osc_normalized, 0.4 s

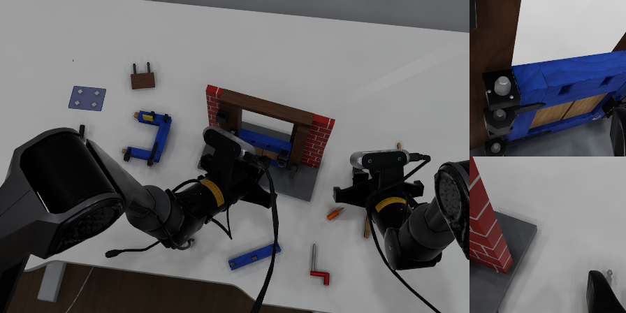R 365 -201 51, 76 18 -63, 22 -98 -1, 23. L 340 -21 83, 68 -54 -50, -49 -84 25, 0. Camera 5 -17 886, 39 5 -92, 13 -99 0

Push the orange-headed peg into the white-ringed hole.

[-0.043, 0.081, -0.025, -0.050, 0.061, 0.112, 0.55, 0.020, 0.005, 0.086, 0.015, -0.033, -0.093, 1.00]
